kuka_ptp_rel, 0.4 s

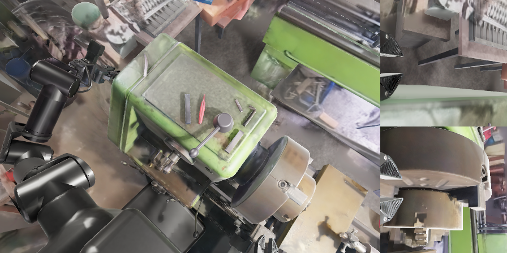R joints 131 -84 -57 -117 -54 -48 -12, 308 -305 -58, 82 43 -38, 42 -90 -12, 27. L joints 25 42 51 -114 32 74 -18, 328 649 -59, 55 22 -80, 22 -97 -11, 24. Camera 220 16 794, 20 22 -96, 73 -68 0

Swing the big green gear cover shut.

R: GRIP(60.3)
L: PTP_REL {A1 7.13, A2 2.91, A3 11.63, A4 -2.14, A5 0.12, A6 3.81, A7 -7.81}
L: GRIP(50.2)
